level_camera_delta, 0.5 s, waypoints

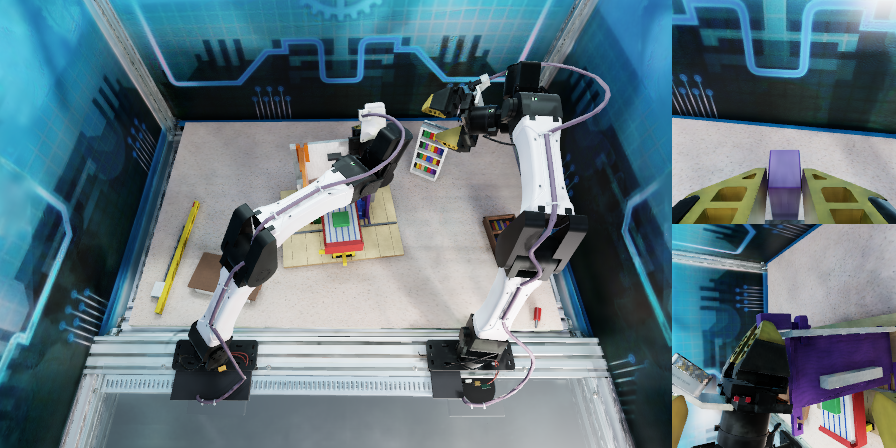R 206 617 595, -82 43 38, 47 88 0, 92. L 56 671 631, -11 28 95, 99 0 12, 16. Camera 942, -2 88 48, 100 2 0

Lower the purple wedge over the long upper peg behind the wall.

R500500500500500500501 L500501499499501501515
